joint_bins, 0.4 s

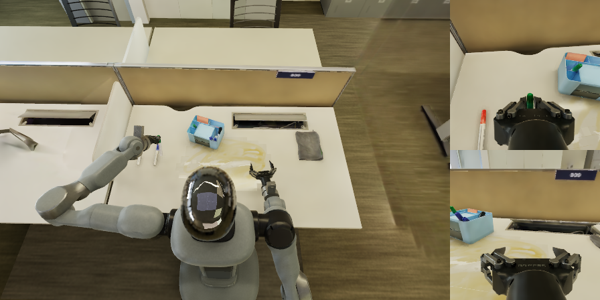R joints -106 73 32 128 13 -15 -1, 419 -225 101, 95 13 -28, 14 -99 0, 102. L joints -23 -3 73 -113 -107 34 -25, 534 347 161, 65 -13 -75, -14 -99 5, 16. Camera -167 -44 1301, 48 1 -88, 2 -100 0

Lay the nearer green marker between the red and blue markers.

128 128 128 128 128 128 128 255 33 106 231 161 97 153 127 0
